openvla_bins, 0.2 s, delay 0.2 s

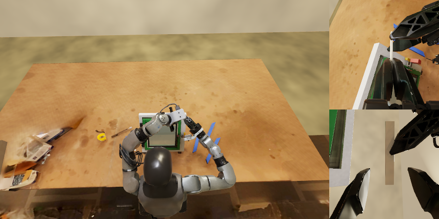R 116 49 807, -66 -73 17, 2 -23 -97, 55. L 80 52 797, 63 2 77, 28 93 -24, 2. Camera 1034, 0 -55 -84

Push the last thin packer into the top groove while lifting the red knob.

128 127 126 129 128 128 176 128 128 128 128 128 128 0
